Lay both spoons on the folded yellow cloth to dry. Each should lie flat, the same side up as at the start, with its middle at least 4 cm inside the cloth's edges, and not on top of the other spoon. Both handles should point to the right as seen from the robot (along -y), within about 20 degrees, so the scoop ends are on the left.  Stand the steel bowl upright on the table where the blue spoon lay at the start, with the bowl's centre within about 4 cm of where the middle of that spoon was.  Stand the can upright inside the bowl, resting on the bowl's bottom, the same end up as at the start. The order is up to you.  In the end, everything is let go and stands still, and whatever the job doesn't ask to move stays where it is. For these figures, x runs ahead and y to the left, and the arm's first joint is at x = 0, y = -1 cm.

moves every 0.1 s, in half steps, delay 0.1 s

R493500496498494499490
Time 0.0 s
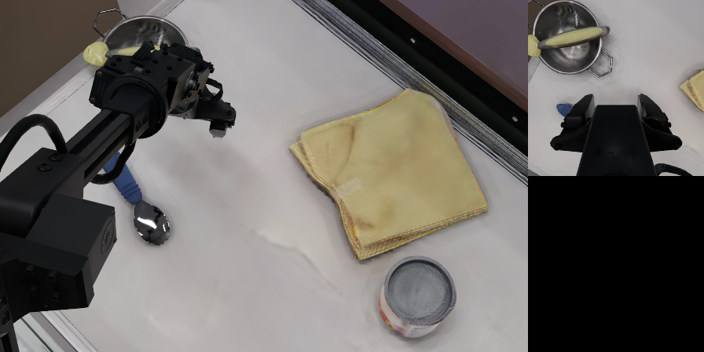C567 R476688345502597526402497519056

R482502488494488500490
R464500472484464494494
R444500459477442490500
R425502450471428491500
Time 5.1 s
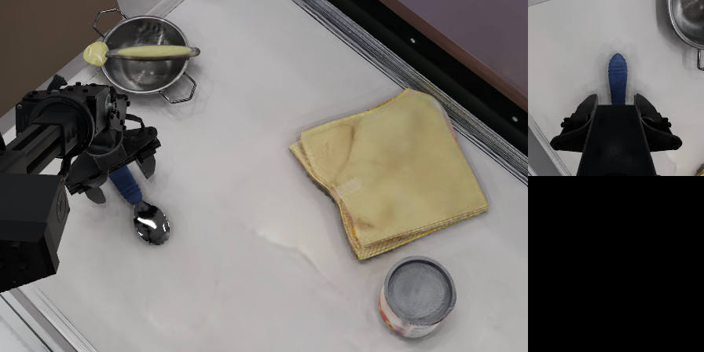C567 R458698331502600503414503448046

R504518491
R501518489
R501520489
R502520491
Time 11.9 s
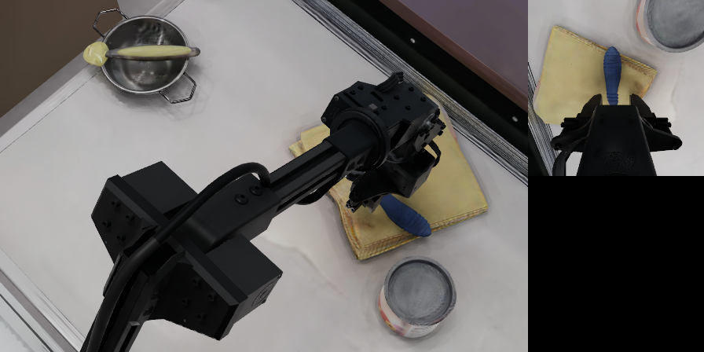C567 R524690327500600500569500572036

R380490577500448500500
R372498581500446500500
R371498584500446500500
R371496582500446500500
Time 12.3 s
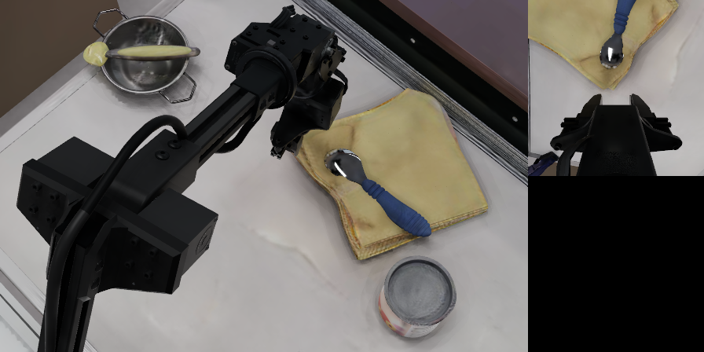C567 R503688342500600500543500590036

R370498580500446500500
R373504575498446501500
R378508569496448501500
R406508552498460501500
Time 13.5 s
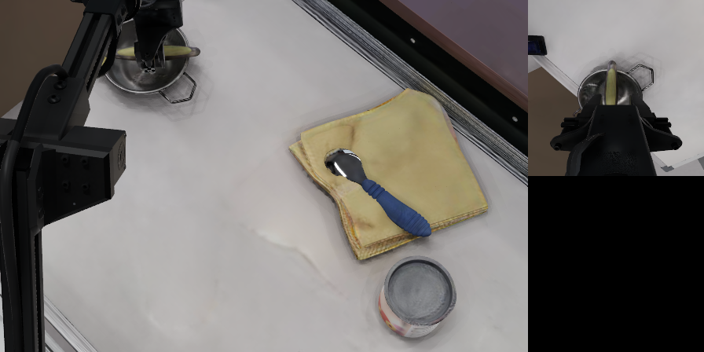C567 R468689365499600502494498600036

R502502499
R501504498
R499504496
R501504498
hold
R499504498
R499504498
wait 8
R500510500
R499522498498498501500
R498528501
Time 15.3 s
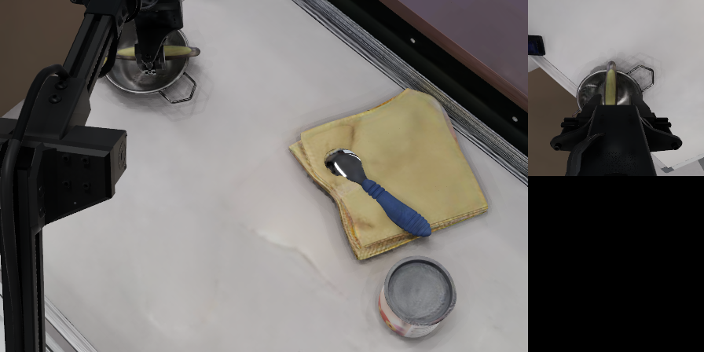C567 R468690365499600502493498600036

R499530502
R501522502
R501510504502502499500
R503504503
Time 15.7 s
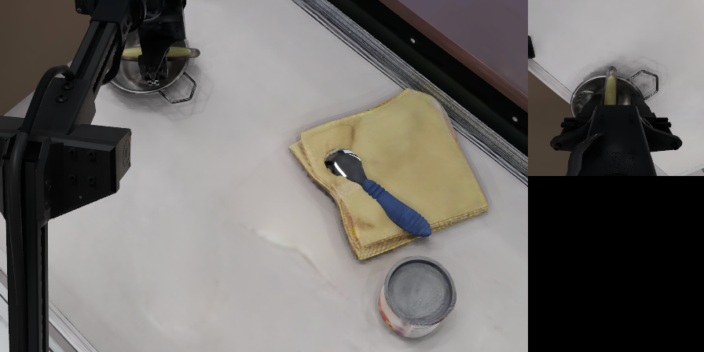C567 R468695365499600501493499600036

hold
hold
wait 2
R499500504502500499464
R498500509500498500464
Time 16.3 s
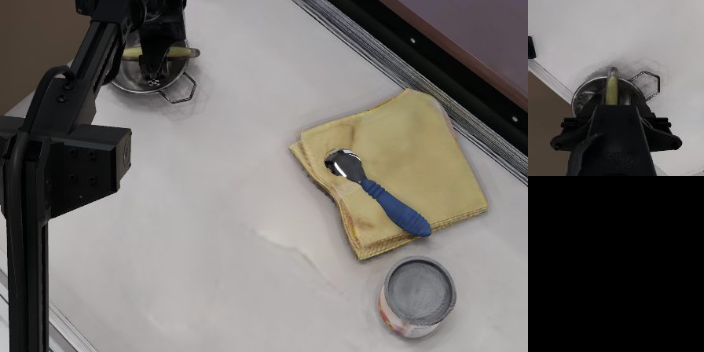C567 R468695366500600502493498600029

R502492501498500501479
R507486496498504501482
R536472478496512501482
R561460465496520501482
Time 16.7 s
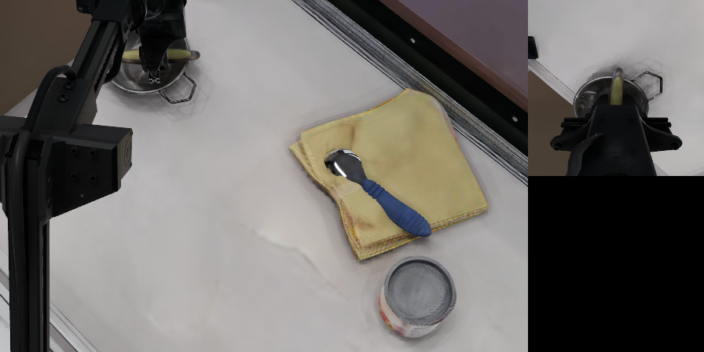C567 R468695366499600501493499600019

R603470450498532501490
R634480442502542499490
R648490434502546499490
R648492432502546499490
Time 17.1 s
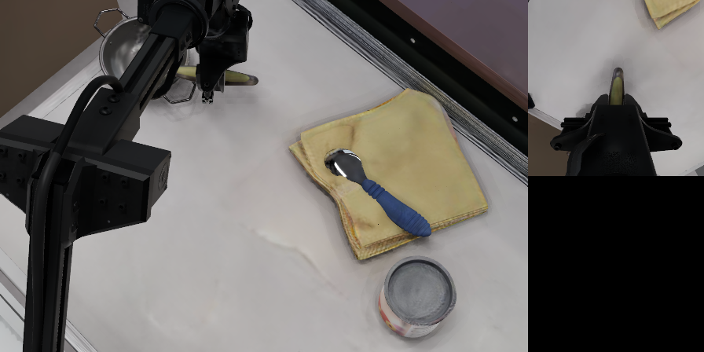C567 R488691356499600499513501599019

R646490433502546499490
R643490431502546499490
R643496431502546499490
R641502430500544500490
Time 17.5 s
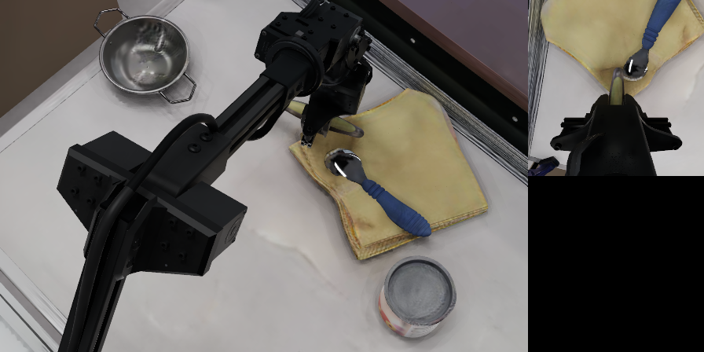C567 R515690343501600501540499592019

R612520439499538502490
R584534451499530502490
R546540471499516502490
R520540489501508502490
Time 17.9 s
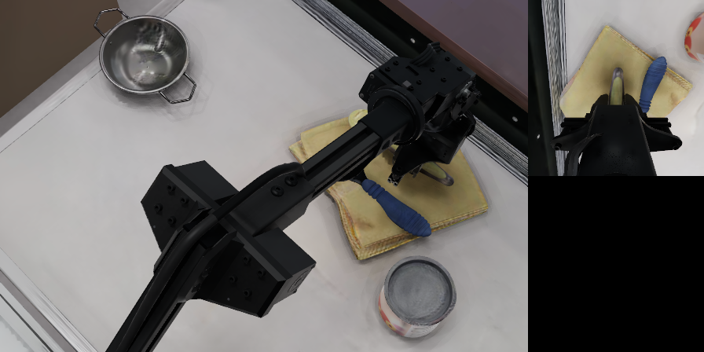C567 R536694333501600501559499580019

R505530497
R501518498
R502502501
R501496504502500499490
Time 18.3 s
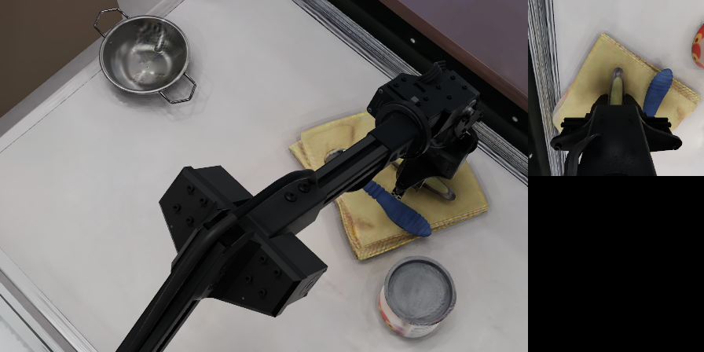C567 R537699333501600500560499580019

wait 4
R501498502502500499514
R501498502500500500512
R498492499500502500509
R495488497499500502500
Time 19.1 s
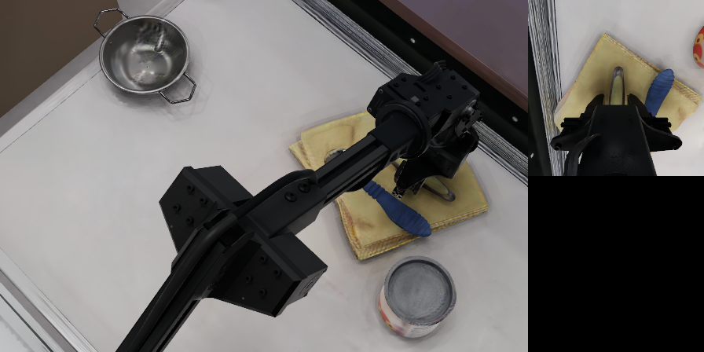C567 R537699333501600501560499580030

R488468501
R481448507
R451448519500502500500
R427460528501504498500
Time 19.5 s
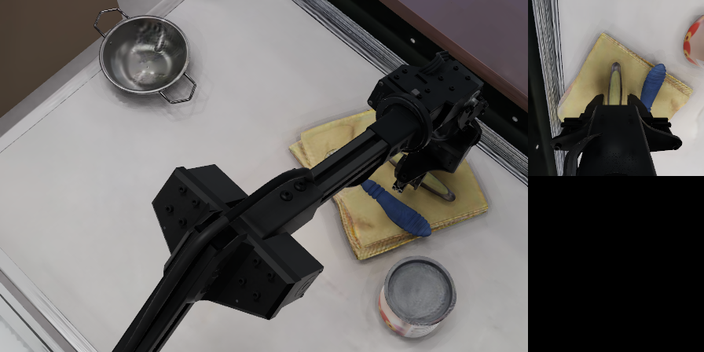C567 R536693332500600500562500578030

R388480540500502500500
R366490550500504500500
R358492550499502498500
R356494550500502500500
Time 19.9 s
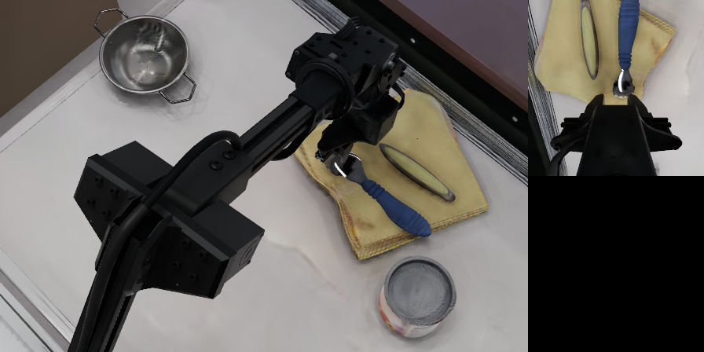C567 R515690339500600500568500573030

R354492551500502500500
R356496548500500500500
R356494548502500499500
R353494547502502499500
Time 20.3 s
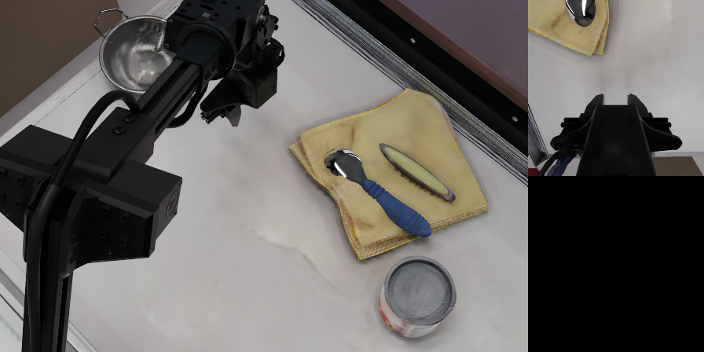C567 R489690349500600500573500569030

R357494546502502499500
R362496543500500500500
R394500530
R424508516498496499500
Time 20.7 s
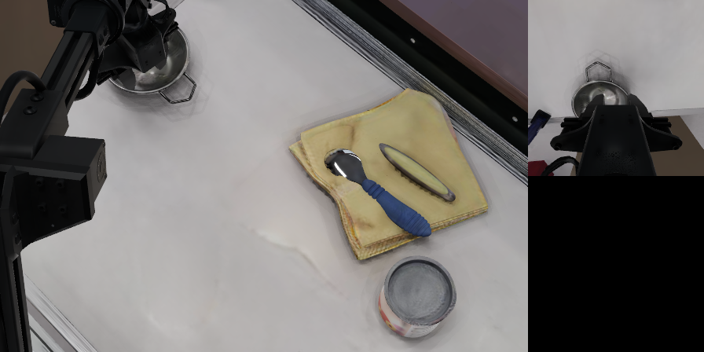C567 R463688358499600503576498565030

R460518506
R486520502
R493520498
R498514499
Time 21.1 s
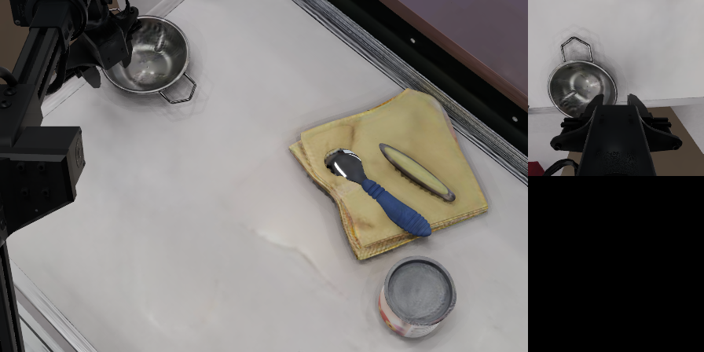C567 R456690359499600502576500565030

R502504501502500499500
R505498503502502499500
R502498501
hold
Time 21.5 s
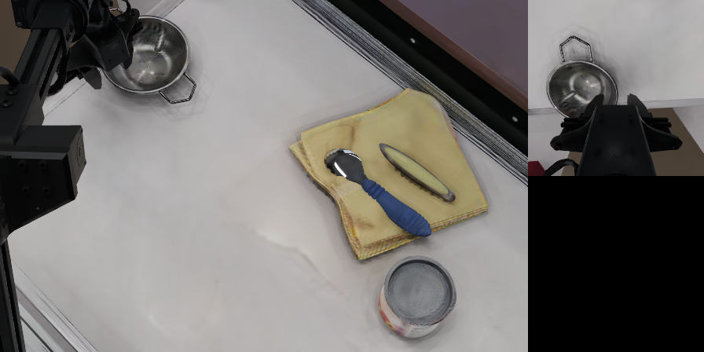C567 R456691359499600502576499565030

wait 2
R505508497
R511520493498502499500
R511524493
R509528494
R505522497
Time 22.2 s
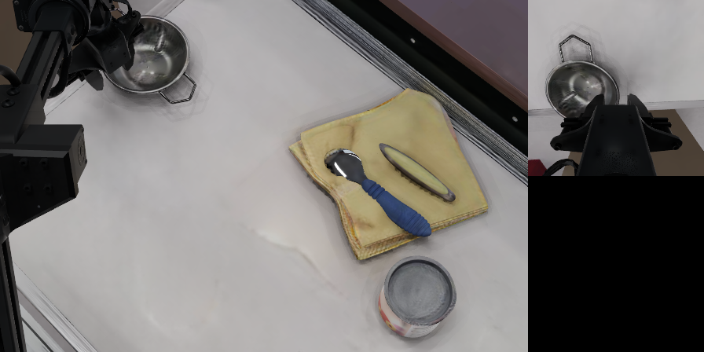C567 R456693360500600504576498565030

R501512502500498500500
R501506502
R502504499
hold
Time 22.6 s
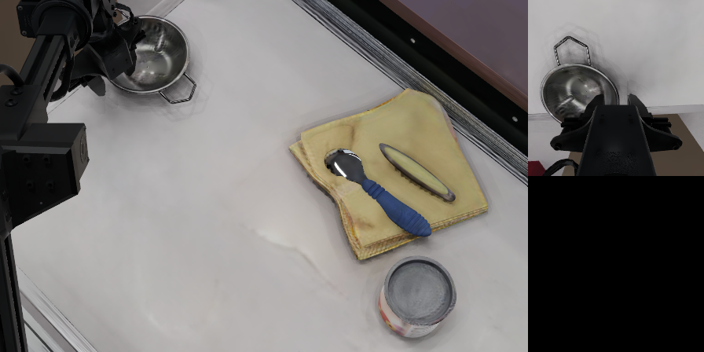C567 R456695360500600503576498565030

hold
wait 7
R500500500500502500470
R500502500500500500470
R500500500500500500484
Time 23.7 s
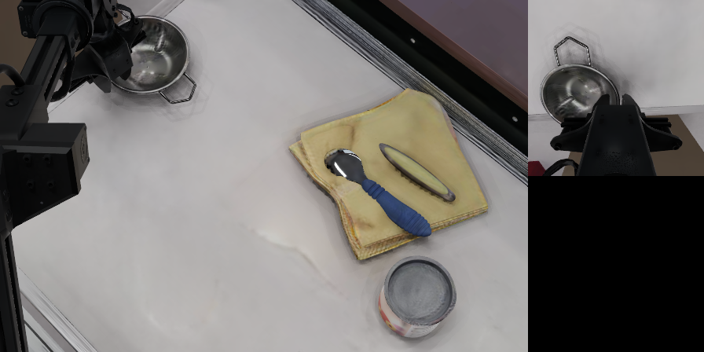C567 R457696360500600503576498565012

R499502498500500500493
R500500500500500500493
R500500500498500501493
R498494494
R498490486496500499493
R493478465
R489474441
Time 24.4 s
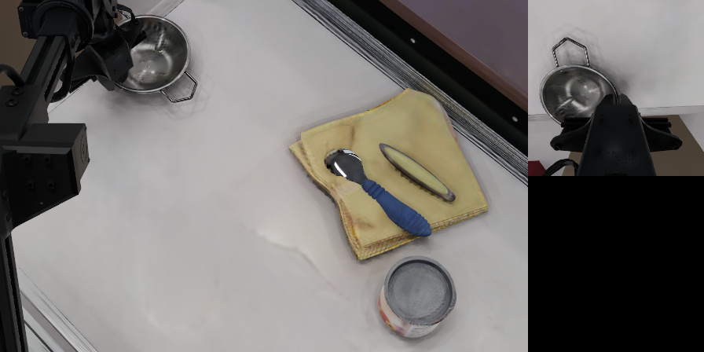C567 R457696358500600502576499565008

R486478407
R484484384
R482482377
R478486378
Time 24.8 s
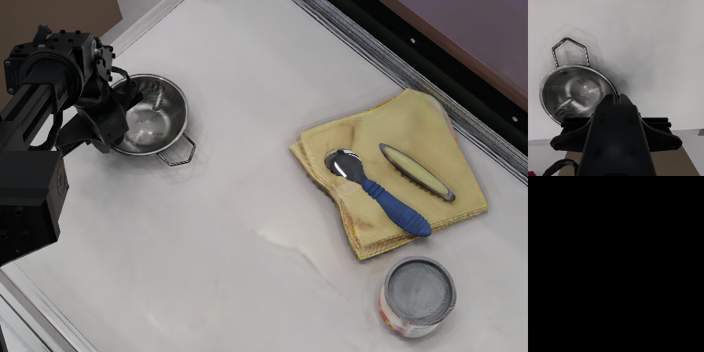C567 R456695337500600499576500565008

R482490408
R488494437
R490502472
R491508490
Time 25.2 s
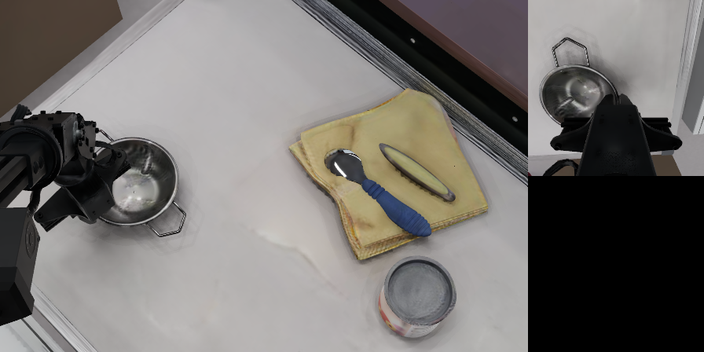C567 R455694321501600499576500565008

R491510498
R491510496
R494504500502500501493
R497498503
